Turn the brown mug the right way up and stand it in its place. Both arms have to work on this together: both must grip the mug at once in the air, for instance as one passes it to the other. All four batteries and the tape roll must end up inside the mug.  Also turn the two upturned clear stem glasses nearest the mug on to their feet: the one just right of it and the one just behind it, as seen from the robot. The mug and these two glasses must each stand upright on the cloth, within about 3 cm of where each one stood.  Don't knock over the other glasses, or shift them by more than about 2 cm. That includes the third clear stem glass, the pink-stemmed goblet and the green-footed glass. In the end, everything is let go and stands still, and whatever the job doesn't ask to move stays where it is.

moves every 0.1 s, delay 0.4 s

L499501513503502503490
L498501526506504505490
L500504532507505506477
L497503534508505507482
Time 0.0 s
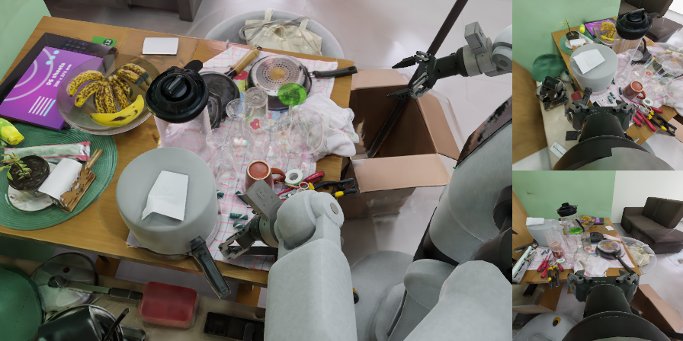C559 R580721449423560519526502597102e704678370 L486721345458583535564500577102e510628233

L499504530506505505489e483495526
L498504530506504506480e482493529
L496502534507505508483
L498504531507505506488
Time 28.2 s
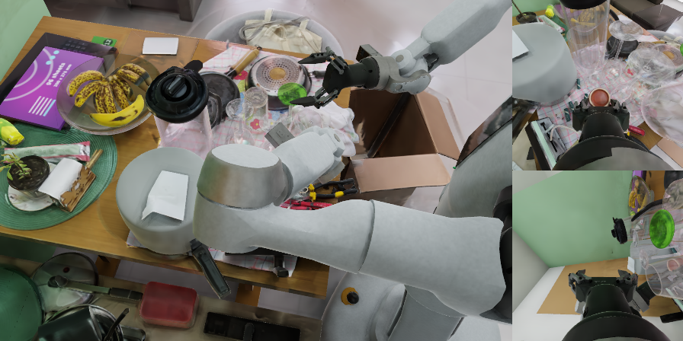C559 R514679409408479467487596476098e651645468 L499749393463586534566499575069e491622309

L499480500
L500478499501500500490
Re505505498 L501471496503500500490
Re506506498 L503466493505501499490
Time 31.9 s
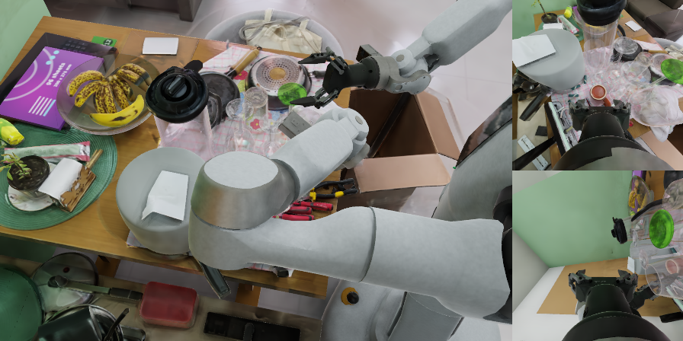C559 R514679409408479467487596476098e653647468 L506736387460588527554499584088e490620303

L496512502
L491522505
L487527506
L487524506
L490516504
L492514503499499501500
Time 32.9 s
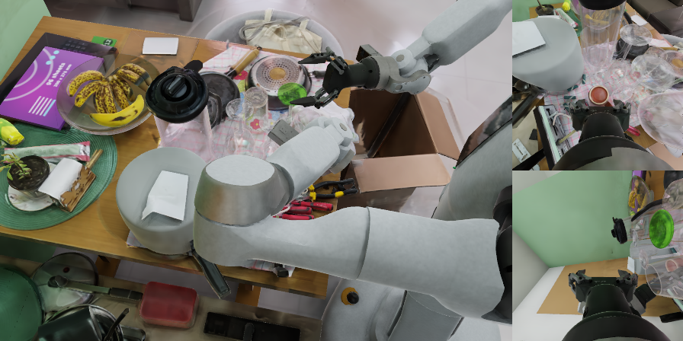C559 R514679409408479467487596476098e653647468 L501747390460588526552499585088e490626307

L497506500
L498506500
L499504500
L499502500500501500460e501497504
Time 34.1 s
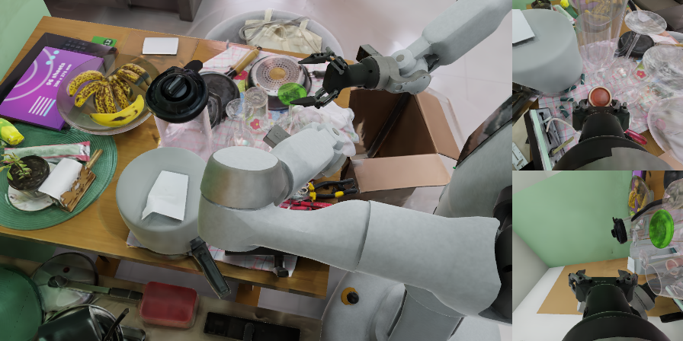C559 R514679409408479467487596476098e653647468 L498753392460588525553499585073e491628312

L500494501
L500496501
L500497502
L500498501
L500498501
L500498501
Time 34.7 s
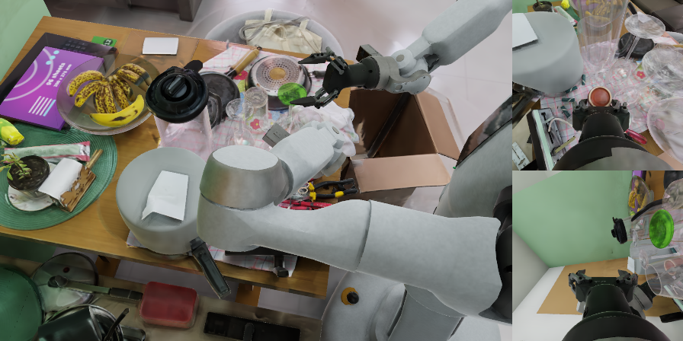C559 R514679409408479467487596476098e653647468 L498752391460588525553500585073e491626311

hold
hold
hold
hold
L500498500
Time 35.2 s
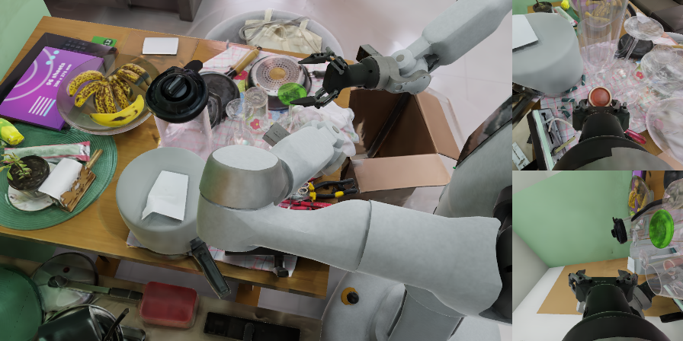C559 R514679409408479467487596476098e653647468 L498751391460588525553499585073e491626311

L500495500
L500494500
L500495500
L500496500
L500495500
L500495500
L500495499
L500495499
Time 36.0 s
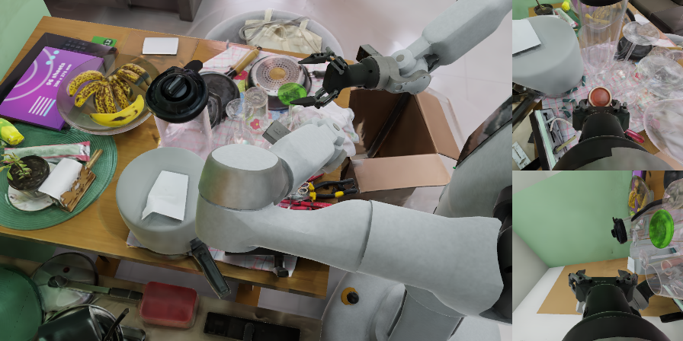C559 R514679409408479467487596476098e653647468 L498749391460588525553499585073e491625310

L500495500
L500495500
L500496500
L500495500
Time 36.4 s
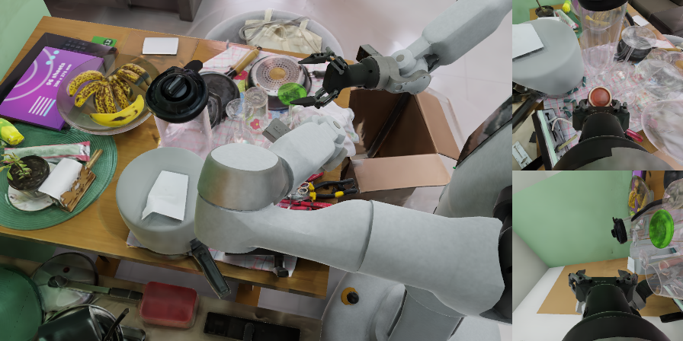C559 R514679409408479467487596476098e653647468 L498747391460588525552499585073e491623309

L501495500
L500495500e499503494
L500496499e498504494
L501496499
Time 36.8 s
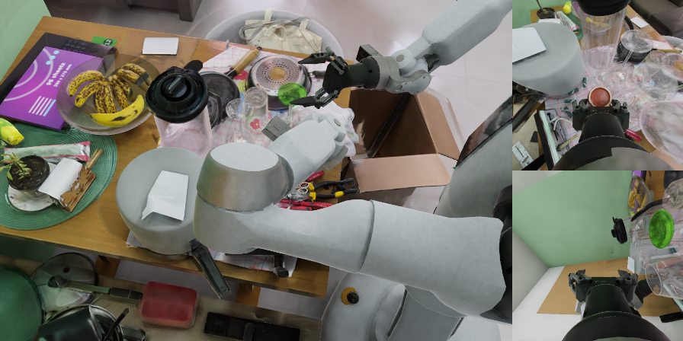C559 R514679409408479467487596476098e653647468 L498745391460588525552499585073e491622309

L502496499
L500495500
L500495500
L500495500
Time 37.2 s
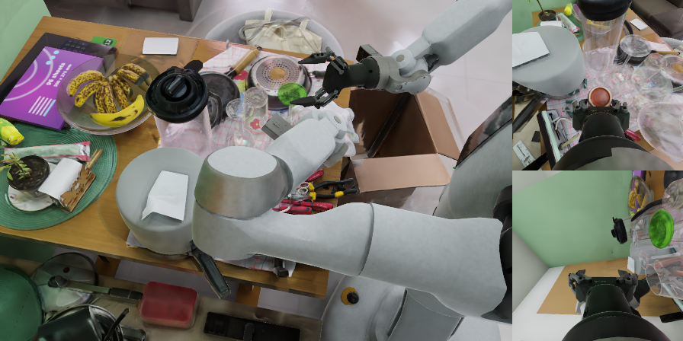C559 R514679409408479467487596476098e653647468 L497743391459588525552499585073e490622307

L500495500
L500495500
L500496500e499504495
L500495500e499505494
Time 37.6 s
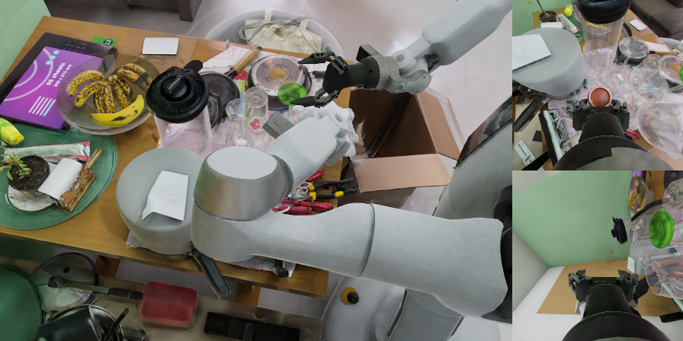C559 R514679409408479467487596476098e653647468 L498741391460588525552499585073e490621306

L501496500
L502496499
L501496499
L499495500
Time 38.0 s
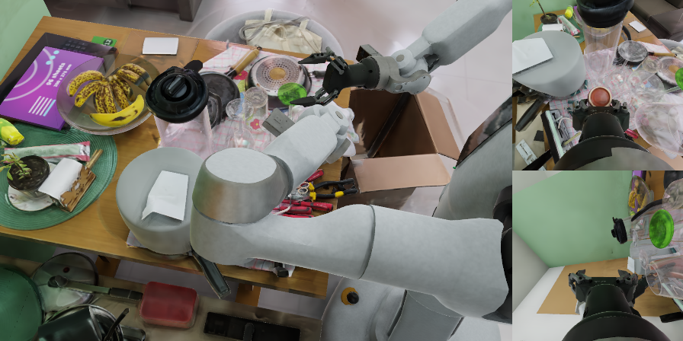C559 R514679409408479467487596476098e653647468 L497739391459588525552500585073e490621305

L500495500
L500494500
L500495500
L500498500e499505496
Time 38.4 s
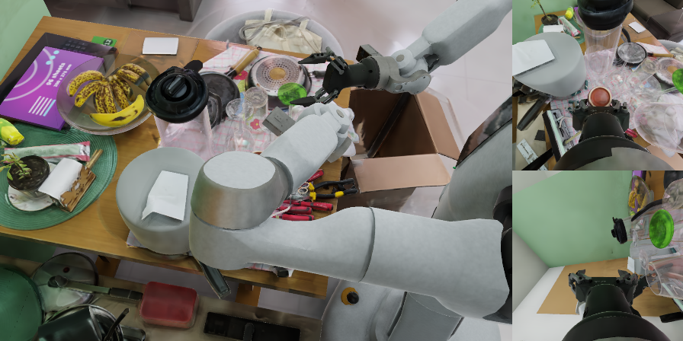C559 R514679409408479467487596476098e653647468 L498737390460588525552499585073e490621303

Le499506497
hold
hold
hold
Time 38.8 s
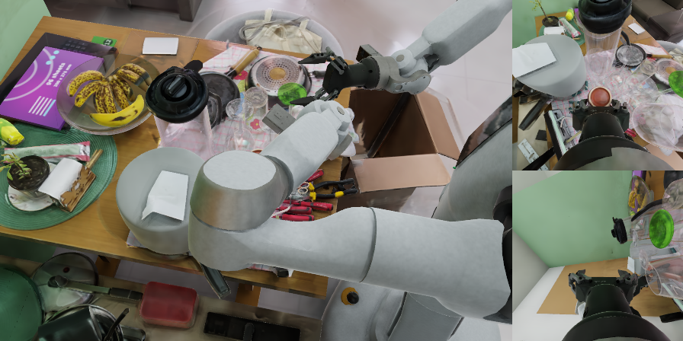C559 R514679409408479467487596476098e653647468 L497735390460588526552499585073e490620303

L500488496504501499490
L499476491507502499490
L497463490512503498490
L501459491515504497490
L501461492515503497490
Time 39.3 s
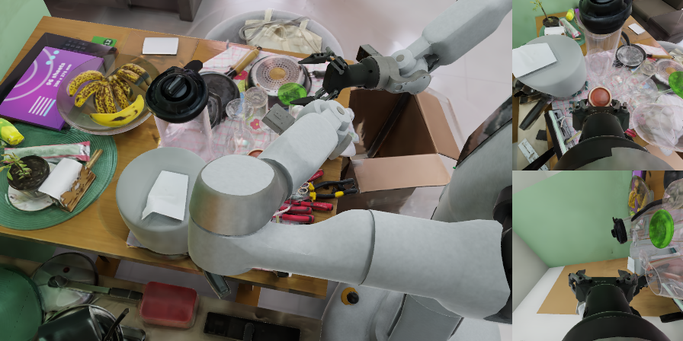C559 R514679409408479467487596476098e653647468 L497735390460588525552499585073e490621302

L504465496515504496490
L502468498516504496490e514507442
L501469498516503497490e516510445
L502469499515503497490
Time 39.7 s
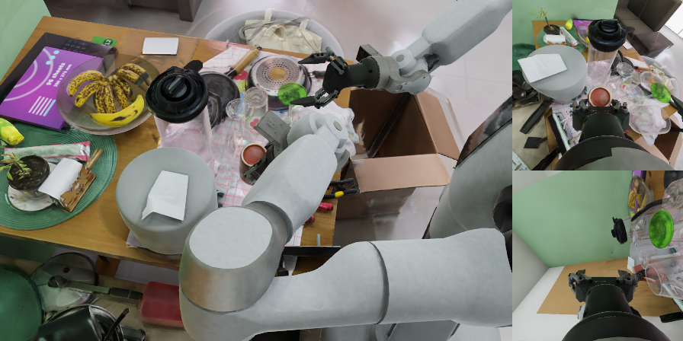C559 R514679409408479467487596476098e653647468 L496720386464583543555482581073e491616278

L503469500515504497490
L500469502516504497490
L500471503516503497490
L499474504516503497490
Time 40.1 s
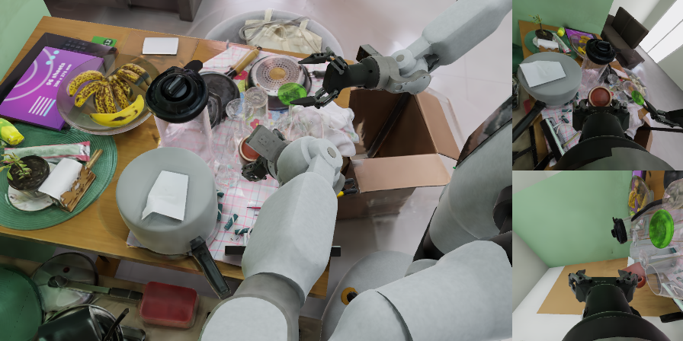C559 R514679409408479467487596476098e653647468 L496708386469573561558464573073e496618257

L501477505515503496490
L499480505515503496490
L498480507515503497490
L496483508515502497490
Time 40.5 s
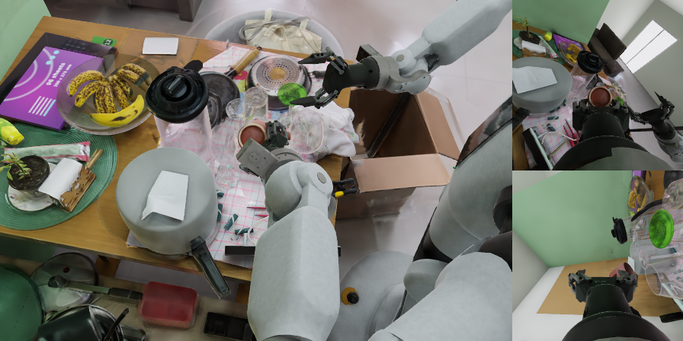C559 R514679409408479467487596476098e653647468 L497693387477556580560444557073e504622240

L497484510515503497490
L498486510515503497490
L497487512515502497490
L499489513515503497490
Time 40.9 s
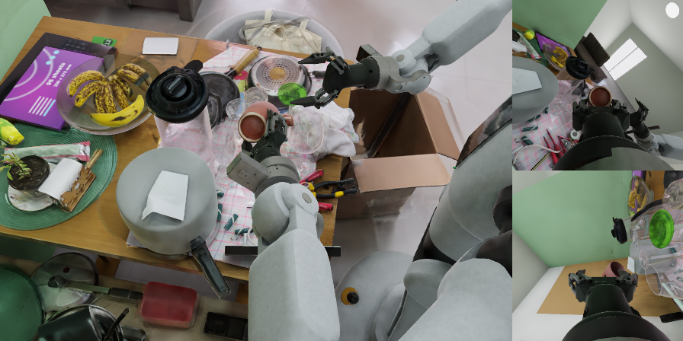C559 R514679409408479467487596476098e653647468 L498684390485537591559429539073e509625234

L498490514515503496490
L496491512512502497490
L496493510510502498490e487497521
L498495506506501499490e491494515
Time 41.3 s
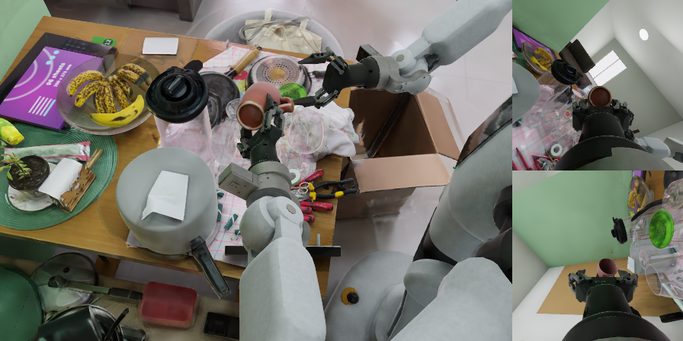C559 R514679409408479467487596476098e653647468 L498677394491516598558420519073e506627237

L498500502
L498499500
L498498500
L499498500
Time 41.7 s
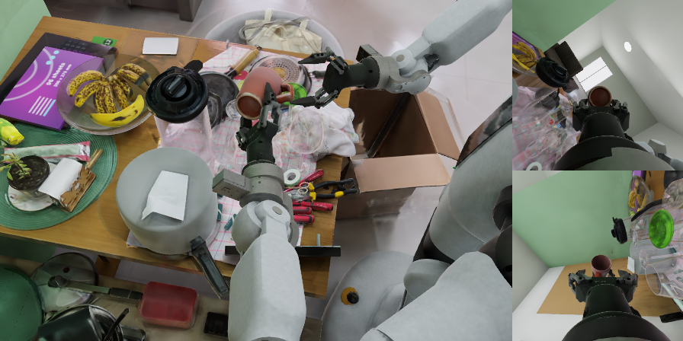C559 R514679409408479467487596476098e653647468 L498674399495500600554416503073e502629244

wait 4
R489498495
R477496490
R472492486
R475493489e483518499
R480495491e489518497
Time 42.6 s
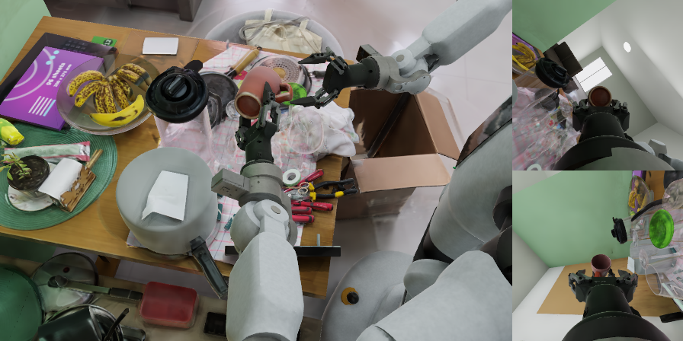C559 R513680409408480467487596476098e652647468 L497674399494499600555416503073e501628245

R484497494
R487497495
R489497496
R490497497e497513496
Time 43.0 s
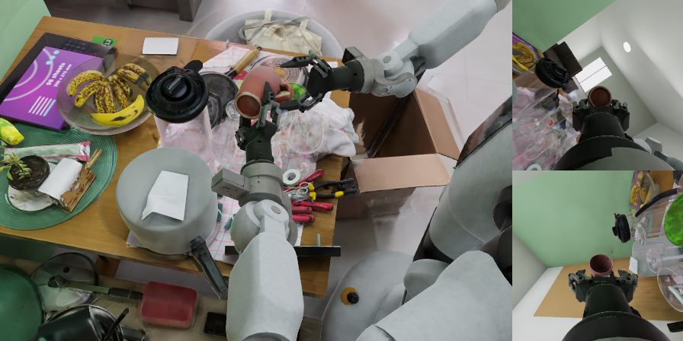C559 R505678405408480466487596476098e645651468 L497674399495499600555416502073e501628245

R491498498e500515495
R493499498
R494499498
R494499497
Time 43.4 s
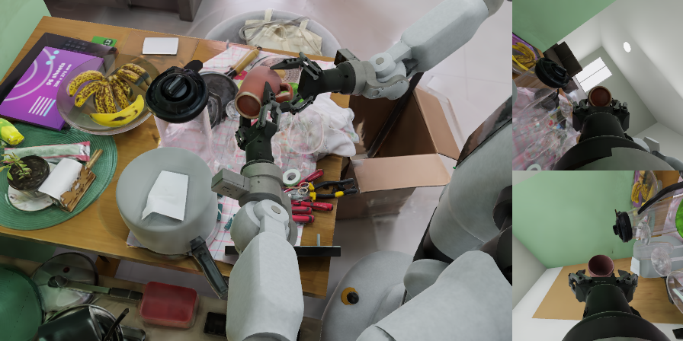C559 R499676402408479467487596476098e642655468 L498674399495499600555416502073e501628245

R493499498e499511496
R495498499e502512495
R498499500499501500464
R500501499499500500464
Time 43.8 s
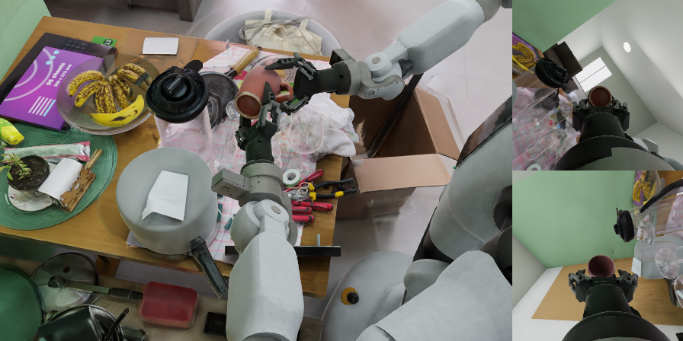C559 R497676401408479467487596476098e641659466 L498674399495499600555416502073e501628245

R500500498499500500474
R500500498500500500484
R500499498500500500484
R500499498500499500484
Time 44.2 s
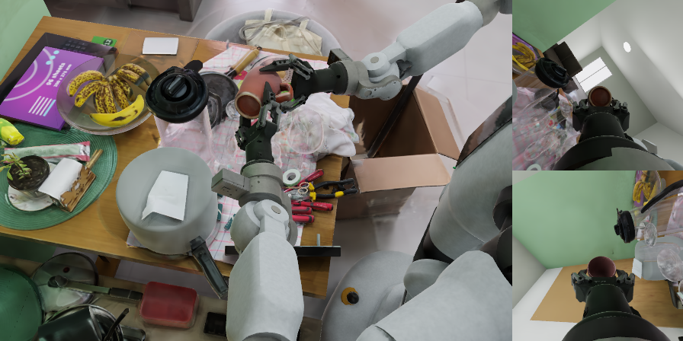C559 R495676402408479467487596476084e642661465 L498674399495499600555416502073e501628245

hold
hold
hold
hold
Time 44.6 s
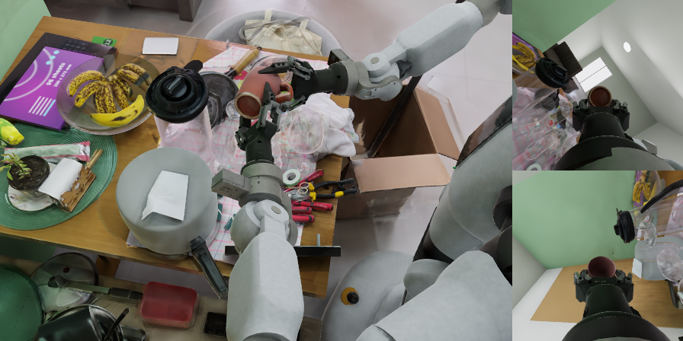C559 R495676402408479468487596476079e642662465 L498674399494499600554416503073e501628245

L500500500500500500518
L500500500500500500518
L500500500500500500515
R499497502 L500504500499500500505
R499498502 L500504500
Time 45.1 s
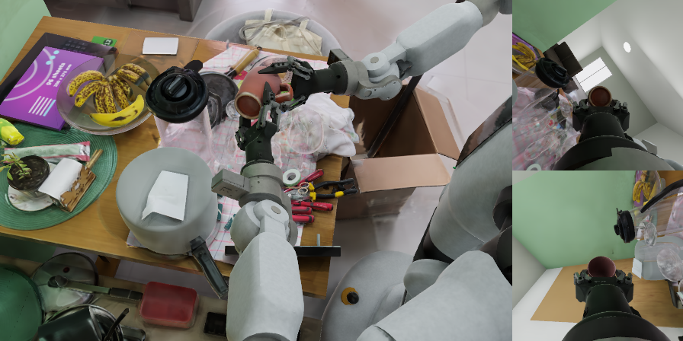C559 R495676401408480467487596476079e642662465 L497674399494499600554416502074e501628245

R499498502 L500503499
R500499502 L500502499
R507500513
R514501525502500500490
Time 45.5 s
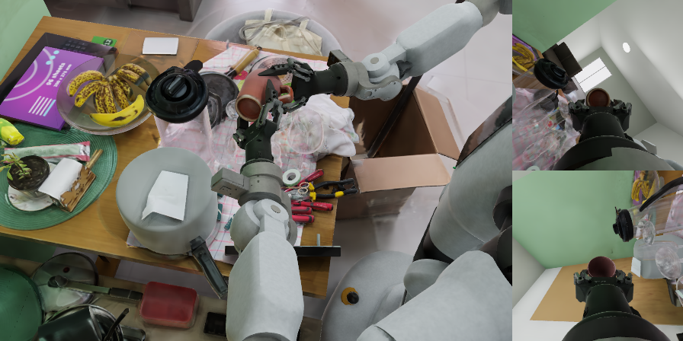C559 R495676401408480466488596476079e642662465 L497673399494499600555416502090e501628245

R521505520510499500490 L497505492
R525506508516497499490e530484499 L494508483498499500500e506493490
R525506494517495498490e527486498 L489514482493497501493e508490487
R524505489517495499490 L490514487490497503493
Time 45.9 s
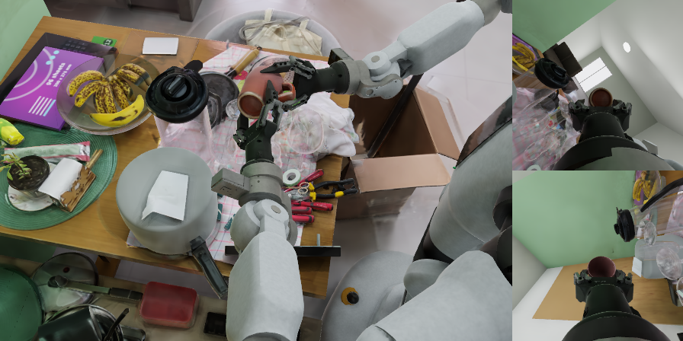C559 R497676403408479466487596476079e644660465 L497673399494499600555416502090e501628244

R523506485517494499490 L492513492489497504489
R523506485517495499490 L492513495489497503493
R522505486517495499490 L493512496488497503489
R522505485517495499490 L492513496488496504492
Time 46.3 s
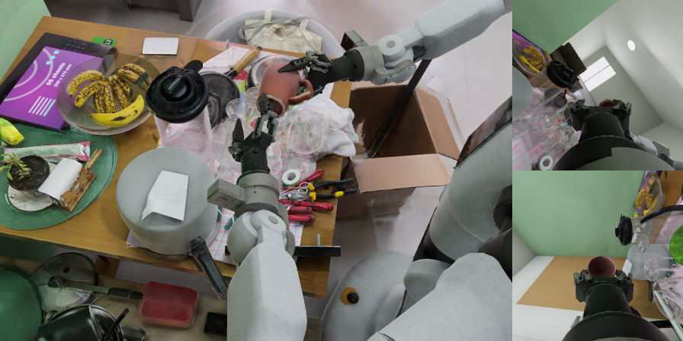C559 R506678405410488457488599497079e654653466 L494678393492506599556418510087e504625241

R521506485518495499490 L493512497489497504489
R521507485518495499490 L494514496488497503493
R519507486517495499490 L494513497488497503489
R517509486517495499490 L495513497488497503492
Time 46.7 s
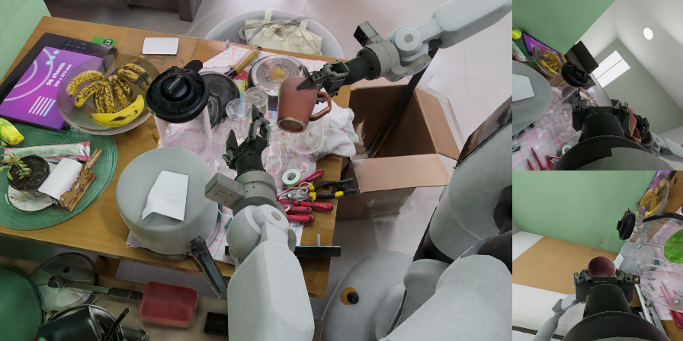C559 R516681398414501449488597522079e661647465 L490684391486523596559424527074e506623238

R515510486517495499490 L495515497488497503490
R514511486517495499490 L496516498488497503493
R512512487517495499490 L497517498487497503491
R511513487517495499490 L497517498487497504493
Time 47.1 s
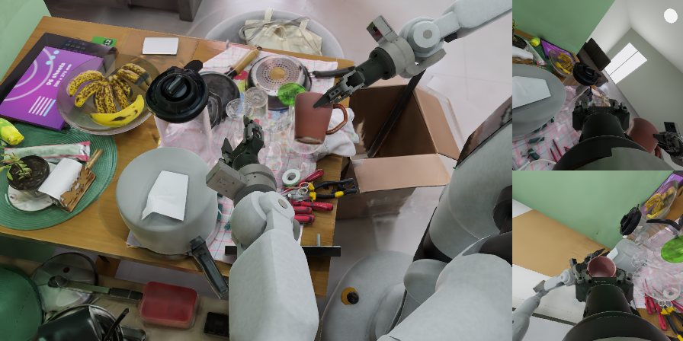C559 R523684393418517445486587547079e666642464 L486691389479540589561433544062e505620240

R508514488517494499490 L498517498488497504491
R507515487517494499490e494510501 L498518499489497503494
R504517487517495500490e490514502 L499520499488496503492
R504518486516495499490 L498521499488496504495
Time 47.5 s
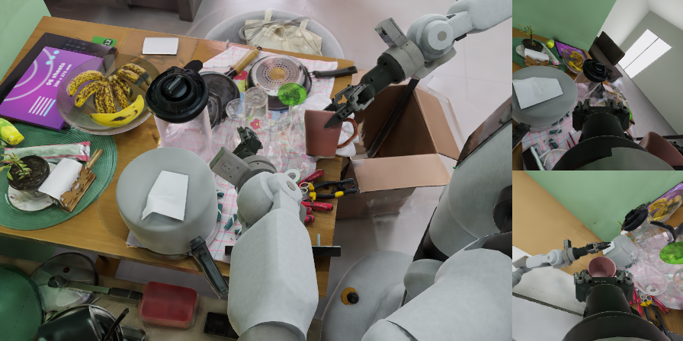C559 R529690387423532445483572567079e667640464 L483698387472555579561446559051e502616246

R502519486517494499490 L501522500488497503493
R500519487517494500490 L501524499488496503495
R499521487516495499490 L502525500488496504494
R499522487517495499490 L504527499487497503500e490504540
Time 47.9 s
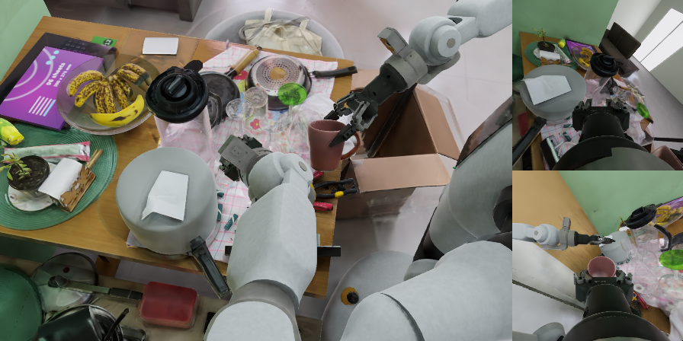C559 R531696384427545449478555581079e665643464 L482706386466565568560460569043e498612255

R498521487517494499490 L504528500488497503495e492507541
R498522487517494499490 L504528500488496503500
R497522488517494500490 L505529500488496503495
R497523487517494499490 L504528501488496503500
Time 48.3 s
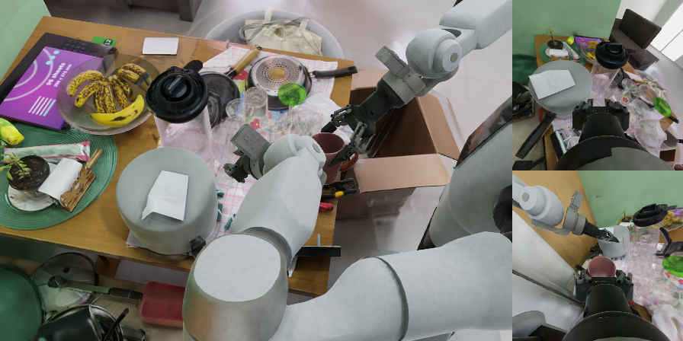C559 R531706380431560459472530591079e654650466 L483717385458575550557479579034e492610273

R495524489517494499490e449511498 L503531501488496503495
R492523490517494500490e446506497 L501531502489497503500
R495515495511497500490 L500520501493498502500
R493514496509498499490 L496517501496498501500
